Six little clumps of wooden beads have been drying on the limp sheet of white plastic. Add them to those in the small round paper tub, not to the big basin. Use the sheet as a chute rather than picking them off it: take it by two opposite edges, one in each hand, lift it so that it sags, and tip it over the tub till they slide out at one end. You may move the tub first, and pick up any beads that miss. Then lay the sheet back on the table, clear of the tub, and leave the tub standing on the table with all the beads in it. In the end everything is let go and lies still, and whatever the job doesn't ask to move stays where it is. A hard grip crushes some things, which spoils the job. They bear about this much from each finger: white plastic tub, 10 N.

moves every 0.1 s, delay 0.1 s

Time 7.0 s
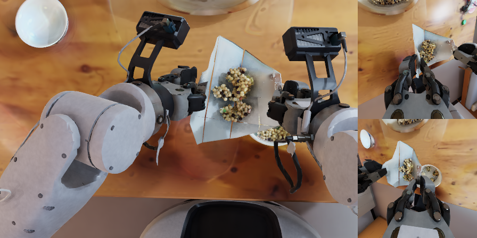C582 R519671270467585541594535505008e586648189 L489670274542585532590466473008e411642200

R541498507509504497493 L539497511509504499493e513499516
R534499504508503497493 L534497509509504499493e508497514
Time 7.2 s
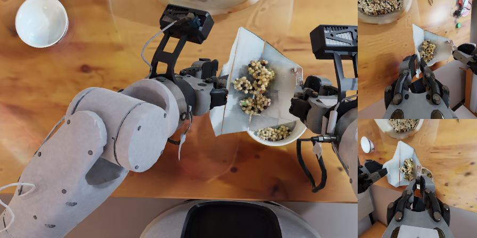C582 R527670272469583547594534504008e592647185 L497670277544582535589466469008e415642203

R529499504508503498493 L530498507508504499493
R517499502504502499493 L517499504504502499493
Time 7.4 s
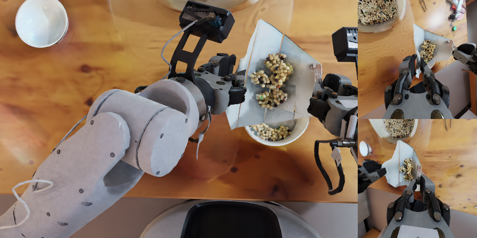C582 R532670272471581551595532504008e594646181 L502669278545580539588467465008e416641205

R506500499 L507500500
hold
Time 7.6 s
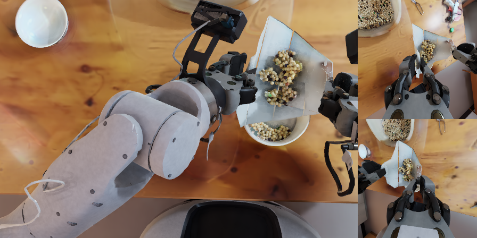C582 R536670273472579555595531503008e596646178 L506669279547579540587468463008e418642205

hold
hold
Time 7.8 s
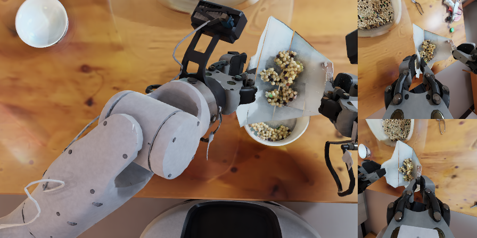C582 R536669273472579554595531503008e596646178 L506669279547579541587468463008e418642205

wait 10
R500500499504500499493 L500499500504500499493
R500499499508500499493 L500499500508500499493
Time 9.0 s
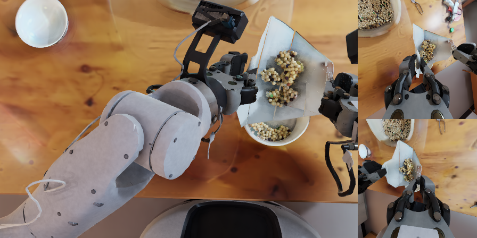C582 R536669273473579555595531503008e596646177 L507669279547578542587468462008e418642205

R500500497510499498493 L498501496509500499493
R501501497510499498493 L498501496510501498493
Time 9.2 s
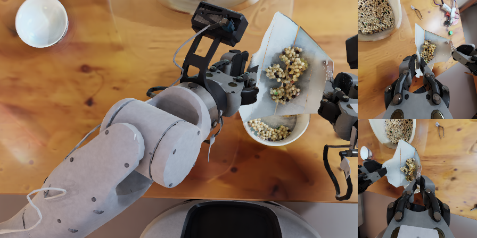C582 R536668273473575561595529506008e596646174 L507668280548574547586469460008e417643203

R500501495510500498493 L498501495510501498493
R500501495510500497493 L498502494510500498493
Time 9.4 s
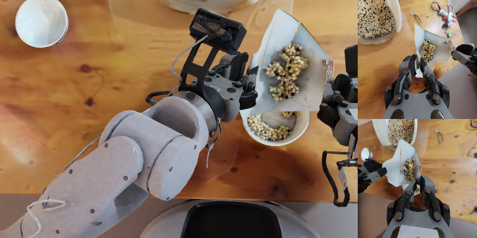C582 R536668273474570566596527508008e597645170 L507668279550569552586471457008e415643199

R498502492510500497493 L498502492510500498493
R498502491511500498493e498497472 L497503490510500498493
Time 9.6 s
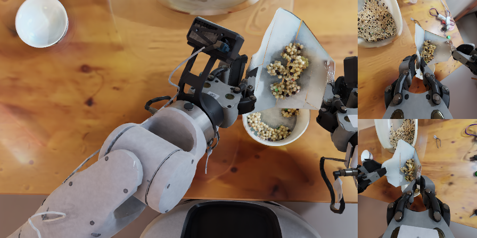C582 R536668273476565572596524510008e597645166 L507667279551564558585473455008e413644195

R498503489510499498493 L497503490510500498493
R498503489510500498493 L498504489509500499493
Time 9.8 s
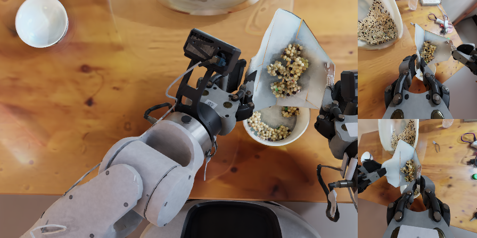C582 R536667271477559577597522512008e597644160 L506667278552558563585475453008e411644191

R498503490510500498493 L497504488509500499493
R497504488510499498493 L497503488510500498493
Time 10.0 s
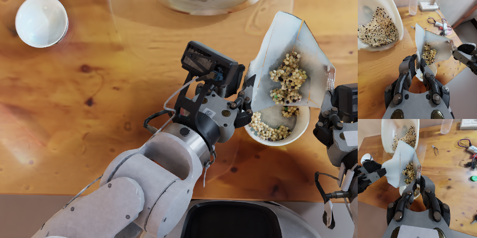C582 R536667270478553582597519513008e597643156 L506667276553552567584478451008e409644187

R498504487510499497493 L497504487510500498493
R498506486509500497493 L497504486510500498493
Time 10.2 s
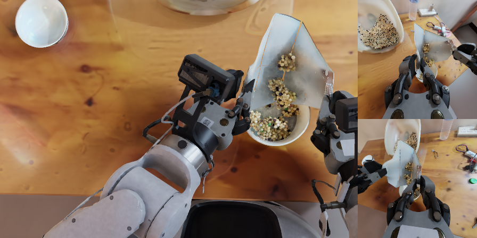C582 R535666268479547586597516515008e597642151 L505667275553545571584480450008e408644183

R497506486509500498493 L497505486510500498493
R497505487510499498493 L497505486509500499493
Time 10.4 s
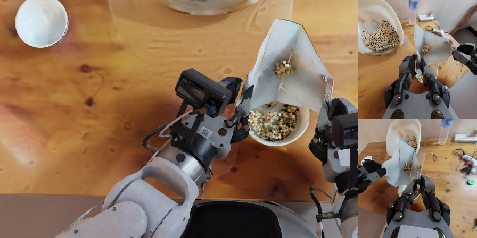C582 R535666266480540589598513516008e597640148 L505666272554538575584482448008e406644179

R497506486510499497493 L496507486509500499493
R498507486509500497493 L496506486510500498493
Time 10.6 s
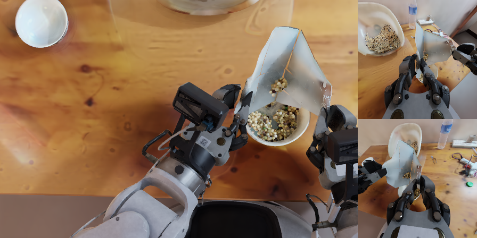C582 R534666264480533592598510517008e597639145 L505666270555531578583485447008e405643176

R497508486509500498493 L496508486509500499493
R497507487510500498493 L497507486509500499493
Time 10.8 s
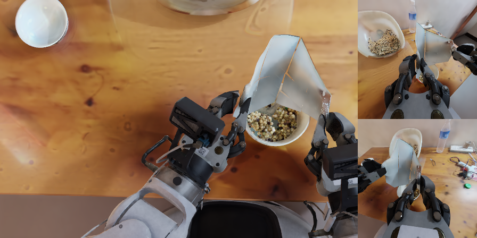C582 R534667262481526595598507518008e597637142 L504667268555524580583488446008e404642173

R497507487509500498493 L497506487509501499493e501499484
R497507488508500498493 L497507488508501499493e502499485
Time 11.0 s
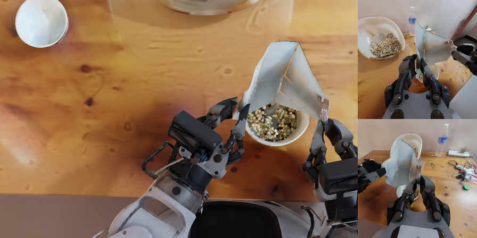C582 R534667260481519596598504518008e596637140 L504667265556517581583491445008e404642170

R498505492504500499493 L496505494504499499493
R499504496 L498504497
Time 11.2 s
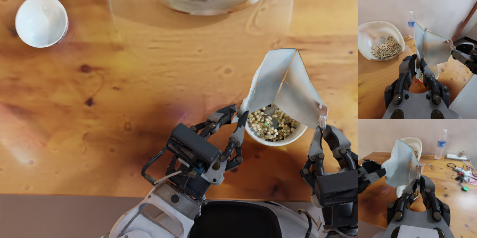C582 R533668258482515597598502518008e595637139 L503668264556513582583493444008e404642168

hold
hold
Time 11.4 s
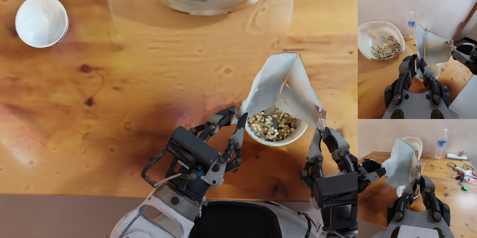C582 R533669257482515597598502518008e595637138 L503668263556512582583493444008e404642167

hold
hold
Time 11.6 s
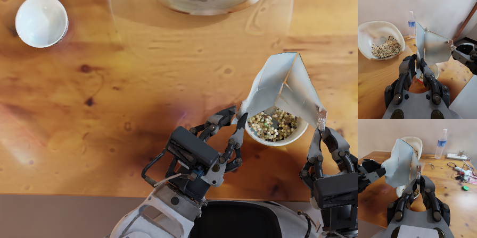C582 R533669257482515597598502518008e595637138 L503668263556512582583493444008e404642167

hold
hold
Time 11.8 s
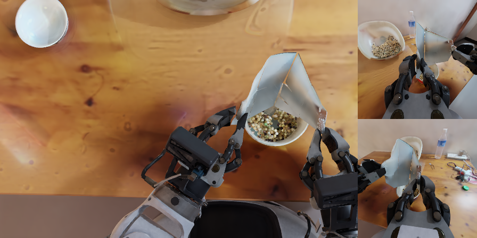C582 R533669257482515597598502518008e595637138 L503669263556512582583493444008e404642167

hold
hold
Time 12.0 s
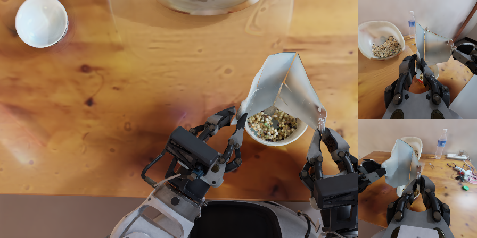C582 R533669257482515597598502518008e595637138 L503669263556512582583493444008e404642167

hold
hold
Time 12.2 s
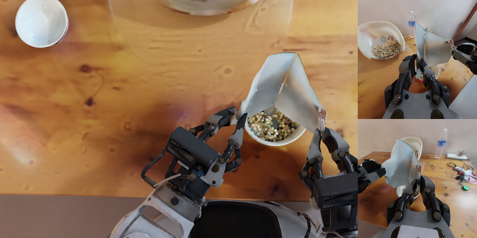C582 R533669257482515597598502518008e595637138 L503669263556512582583493444008e404642167

hold
hold
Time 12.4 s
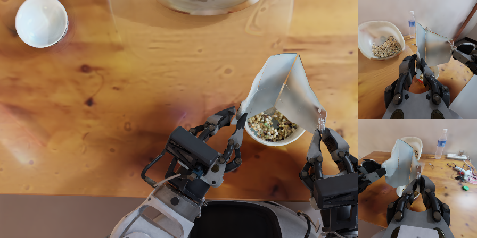C582 R533669257482515597598502518008e595637138 L503669263556512582583493444008e404642167

hold
hold
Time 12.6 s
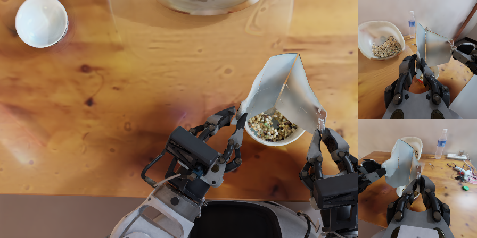C582 R533669257482515597598502518008e595637138 L503669263556512582583493444008e404642167

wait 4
R496499501495499500493 L496498500496500501493
R492497501491499501493 L492496500491499502493
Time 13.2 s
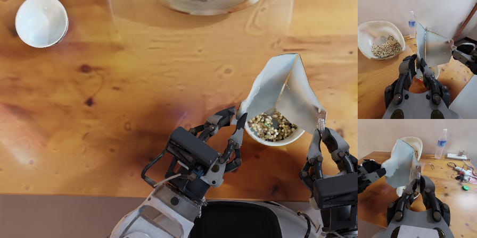C582 R533669257481516597598502519008e595637138 L503669263556514582583493445008e404642167

R486489502487499503493 L486492501486499502493
R483488502484498504493 L484490500483499502493
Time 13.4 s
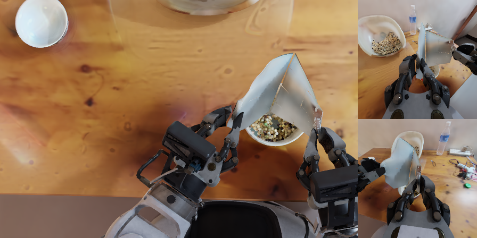C582 R531669257481525595598505519008e595637139 L501669263555522581584490446008e402641167

R481485504483498504493 L481487501483498503493
R482486504483499504493 L482487501483498503493
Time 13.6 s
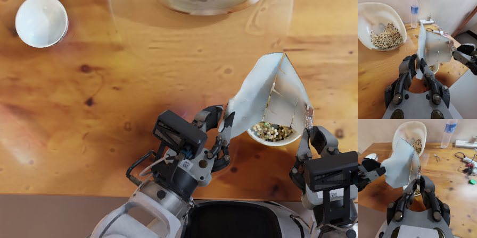C582 R528668257479536591598509519008e594639142 L497668263553534578585485449008e399639168

R476487505484498504493 L478489502483498503493
R472491505484497504493 L474493502483498502493
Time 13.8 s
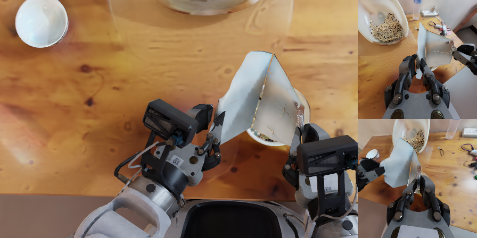C582 R524667257477548585597514519008e592642146 L493666263551546573586480453008e397638169

R463497507484497504493 L465500502483497502493
R457503508483497503493 L458506502483496502493
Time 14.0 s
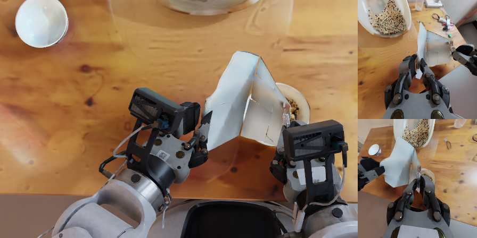C582 R518667257474558577596519519007e587647153 L487666262549556567587475457008e394636171

R450508508483496503493e449523542 L452511502483495502493e486487496
R448510509483495503493e446517540 L449514501483495502493e487488494
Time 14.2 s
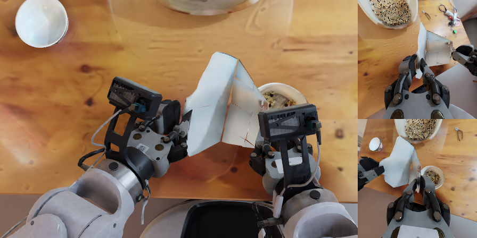C582 R510669258471567568596523518007e579652162 L479668263546565560588471463008e391633172

R446513507483495503493 L447517500483495502493
R447513507483495503493 L447518501482495503493
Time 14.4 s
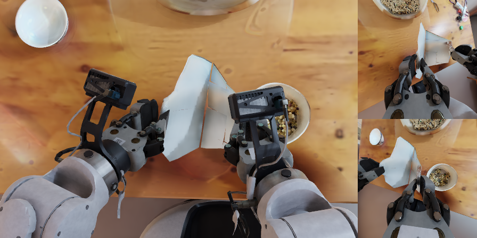C582 R500673260468575558595527518007e569655169 L469671263544573553590468470008e388631171

R450522506484495502493 L450526501483495503493
R453531506485496502493 L454532502486495502493
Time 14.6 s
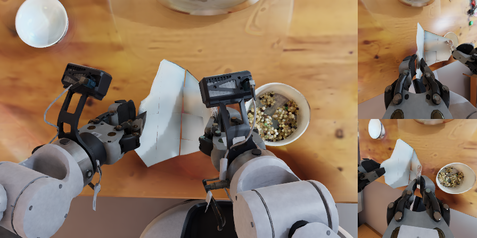C582 R490676261465581547594531518007e561656177 L459676262541580544591466477008e386628171

R462542503487496501493 L462543500488496501493
R469547503490497500493 L469549499490497500493
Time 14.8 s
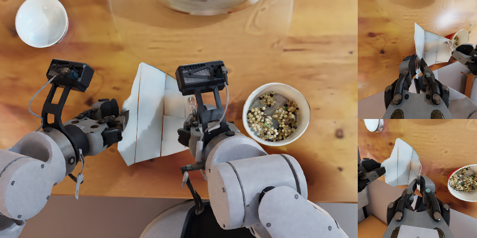C582 R481684262462584538593534518007e554655182 L451683263538584538592466483008e385627172

R486542502493500496493 L479543499493496503493e510510501
R497533500496502493493 L486533500496496507493e511511502
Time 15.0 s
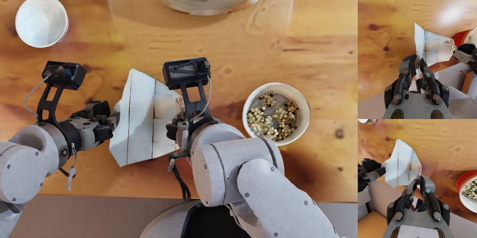C582 R476693263462587532593534517007e550654183 L444693263536587534593466487008e386628172

R506526501500503492493 L491525500499497508493
R510525500500503491493 L489524500500497509493
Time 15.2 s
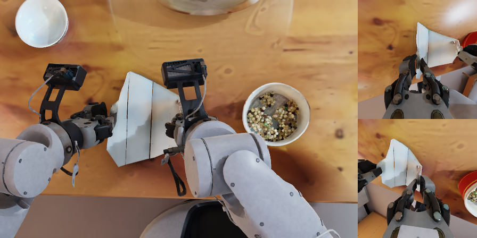C582 R477699263468589532595529514007e548654184 L442699263530589533595471491008e388630172

R511526499500503492493 L490526500500498507493
R510528499500502494493 L492527500499499505493
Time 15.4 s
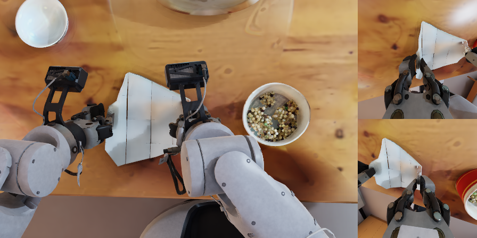C582 R479704263474591532596523512007e548654184 L439704263524591534597477493008e389631172

R507526499500501497493 L493525500
R506524498 L496522500
